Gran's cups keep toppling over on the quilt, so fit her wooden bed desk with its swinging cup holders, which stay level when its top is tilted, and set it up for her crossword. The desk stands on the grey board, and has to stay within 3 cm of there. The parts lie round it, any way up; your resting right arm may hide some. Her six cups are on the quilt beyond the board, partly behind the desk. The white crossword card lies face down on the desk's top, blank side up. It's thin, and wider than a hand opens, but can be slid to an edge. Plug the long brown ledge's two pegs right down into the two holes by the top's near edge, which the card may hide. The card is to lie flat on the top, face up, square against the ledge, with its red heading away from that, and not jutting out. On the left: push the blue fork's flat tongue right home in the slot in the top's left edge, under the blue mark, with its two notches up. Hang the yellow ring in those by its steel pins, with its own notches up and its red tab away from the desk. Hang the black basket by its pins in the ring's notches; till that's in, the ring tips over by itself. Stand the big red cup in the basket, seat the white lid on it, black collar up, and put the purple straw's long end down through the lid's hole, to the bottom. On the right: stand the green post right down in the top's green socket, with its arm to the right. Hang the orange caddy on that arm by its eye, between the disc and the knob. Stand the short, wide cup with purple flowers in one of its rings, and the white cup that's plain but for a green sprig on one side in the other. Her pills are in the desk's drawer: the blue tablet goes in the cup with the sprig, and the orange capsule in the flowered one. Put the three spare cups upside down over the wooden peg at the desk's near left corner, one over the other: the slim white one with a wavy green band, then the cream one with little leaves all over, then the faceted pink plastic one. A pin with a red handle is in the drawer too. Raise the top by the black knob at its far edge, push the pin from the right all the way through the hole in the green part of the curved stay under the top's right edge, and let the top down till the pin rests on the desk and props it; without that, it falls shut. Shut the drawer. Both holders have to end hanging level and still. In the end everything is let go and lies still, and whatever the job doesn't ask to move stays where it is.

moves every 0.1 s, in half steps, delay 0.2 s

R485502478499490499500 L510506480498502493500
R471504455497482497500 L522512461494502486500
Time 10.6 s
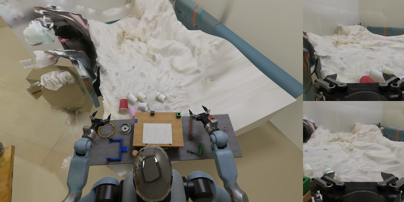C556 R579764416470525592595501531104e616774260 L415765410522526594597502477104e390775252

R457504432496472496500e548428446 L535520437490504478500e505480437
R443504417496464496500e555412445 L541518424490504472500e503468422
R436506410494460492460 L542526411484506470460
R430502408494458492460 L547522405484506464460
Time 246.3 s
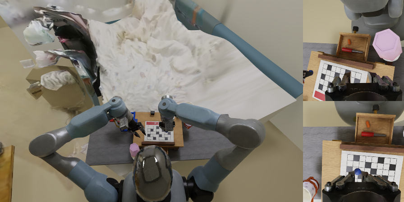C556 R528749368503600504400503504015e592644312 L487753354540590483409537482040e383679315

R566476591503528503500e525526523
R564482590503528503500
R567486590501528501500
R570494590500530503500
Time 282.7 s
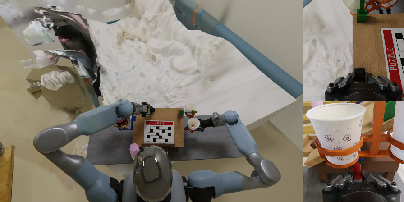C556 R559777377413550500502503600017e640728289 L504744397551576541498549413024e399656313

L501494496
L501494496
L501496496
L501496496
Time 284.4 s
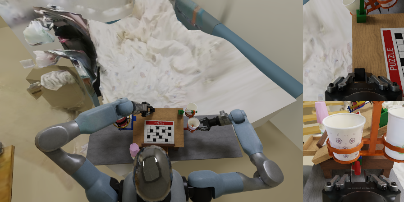C556 R568772376413549500502503600029e641725287 L504746398551578538497545411024e400657314

R503498503e500490503
Re500490503
R503498503
R503498503
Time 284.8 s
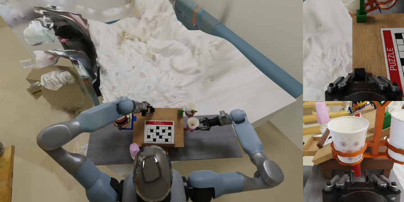C556 R568772376413549500501503600029e641724287 L504746398551578537497544410024e401656315

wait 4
L501498499499500499515
L501498499499500499515
L501498499499500499513
hold
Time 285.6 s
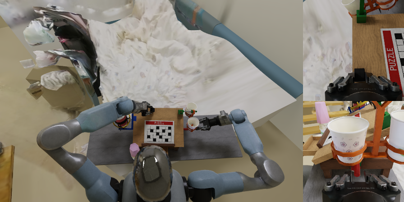C556 R568772377413549500502502600029e641724287 L504746398551578536497544410034e401656315

hold
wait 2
R503508476502498504500 L487482491
R507516453502498510500 L476462481
R507528429498498511500 L466448478
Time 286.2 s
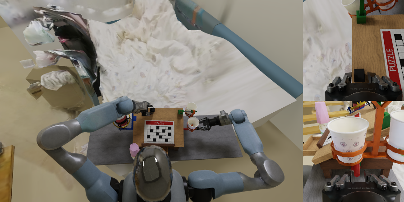C556 R568771376412548501501501600029e641721285 L504745397552578536497543410037e400656313

R504530420499498513500 L463448475
R501528421499498513500 L459444474
R497526422499500513500 L457440473
R490520418499502513471 L474462484
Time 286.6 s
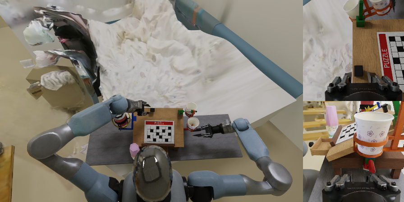C556 R570775362408539501501499600029e642710279 L497734392552578536497543410037e395655305

R487518410501502514471 L490488496
R473514398501506517481 L496504499
R463512389501510517500 L496504499
R447502385501512517500
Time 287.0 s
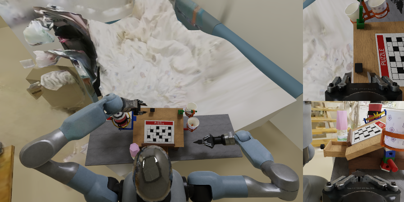C556 R568778347405529506505495600000e641698272 L494729390552578536498543410037e392655300

R433490395502516518500
R414478410507522519500e474542343
R396474412508526521500e458542334
R378470426508530521500e449536353 Le510490495
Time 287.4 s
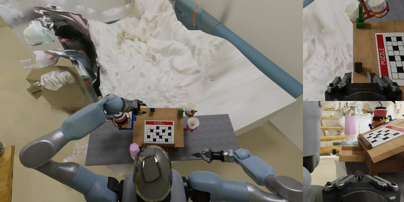C556 R557779325404520519519494598000e635696251 L494730390551578536498543410037e393655299

R376468443505528518500 Le510488495
R382480461502526515500
R382492473501528517500e453556415
R407504487499522516500e453580420
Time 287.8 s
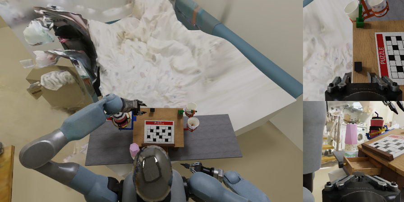C556 R535777315409511540539494592000e627704229 L493730390551578536498543410037e393654299

R432508501501516514500
R454520507502510510500
R461528508500508508500e465578464
R471538509499506507500e461582465
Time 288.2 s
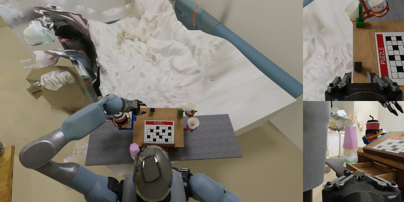C556 R522780314413503549549497587000e620717218 L494730390551578536498543410037e393654299

R474540511499504507500
R486528506
R497510503e490516493
Re491504492
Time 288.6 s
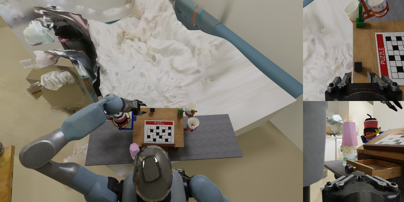C556 R518786315414500551551499586000e616727215 L494730390551578536498543410037e393654299

hold
hold
hold
hold
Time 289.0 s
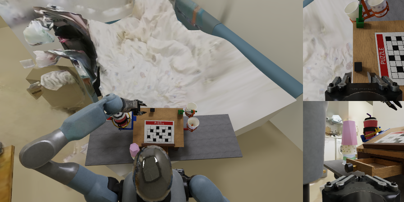C556 R518786316414500551551499586000e615730215 L494730390551578536498543410037e393654299

hold
R498498517
R501496535
R499494555e501548514
R499498567e498562520
R503496548
R503498548
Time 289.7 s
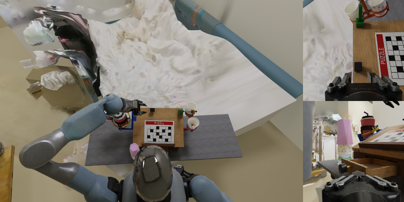C556 R518786326414500551551500586000e616737218 L494730390551578536498543410037e393654299

R503502556
R503502548e503542524
R502502540e498536517
R502502540
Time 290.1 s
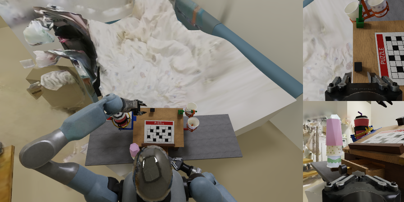C556 R518786335414500551551499586000e617744223 L494730390551578536498543410037e393654299

R502500537
R502502528
R501502523
R501502514
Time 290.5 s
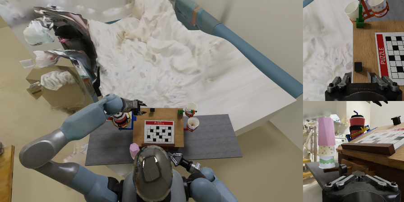C556 R518786341414500551551499586000e617750226 L494730390551578536498543410037e393654299

R502502513
R502502513
R502502515
R502502515
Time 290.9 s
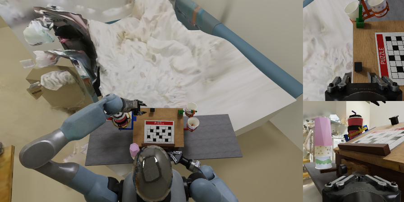C556 R518785344414500551551499586000e618752228 L494730390551578536498543410037e393654299

R502502515
R504502514
R505500512e494508497
R508500512e493506496
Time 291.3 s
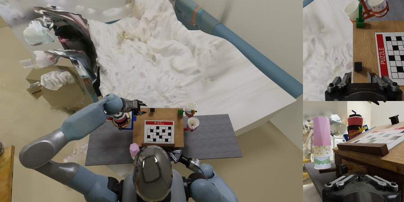C556 R517786345413500550550499587000e618753230 L494730390551578536498543410037e393654299

R508500512
R508500512
R508500512
R508500512
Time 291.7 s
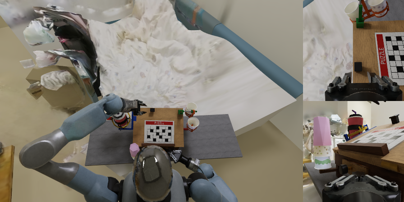C556 R518786345414500550550499586000e617751227 L494730390551578536498543410037e393654299

R508500512
R508500512
R508500512
R508500512
R508500512
R508500512
R522500485
R535500458
R540504437499502501540
R542502433499502501540
R565504437499502499532
R583506440499500499513
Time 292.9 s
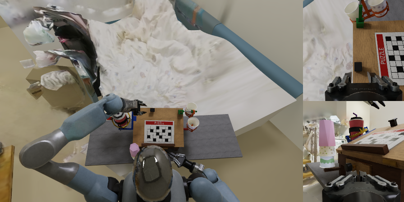C556 R527785334414498552552499586032e617741221 L494730390551578536498543410037e393654299

R556510467e484466470
R521512489e480498480
hold
hold
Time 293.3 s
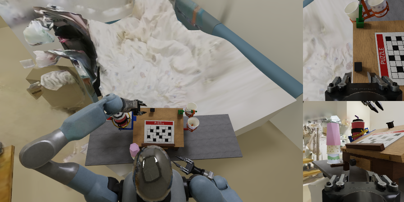C556 R535786328414499552552500586039e615734216 L494730390551578536498543410037e393654299

hold
hold
hold
hold
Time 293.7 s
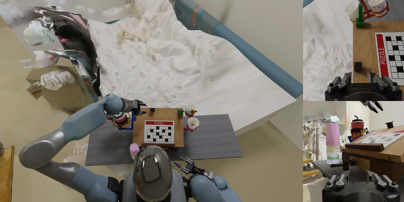C556 R535786328414499552552500586039e615735216 L494730390551578536498543410037e393654299

hold
hold
hold
hold
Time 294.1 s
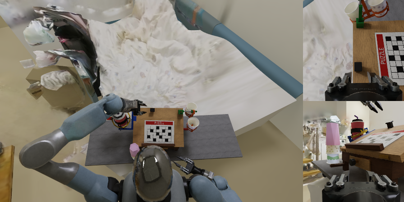C556 R535786328414499552552500586039e615735216 L494730390551578536498543410037e393654299

hold
hold
hold
hold
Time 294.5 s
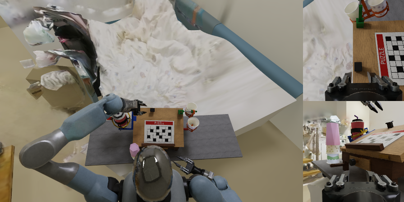C556 R535786328414499552552500586039e615735216 L494730390551578536498543410037e393654299

done
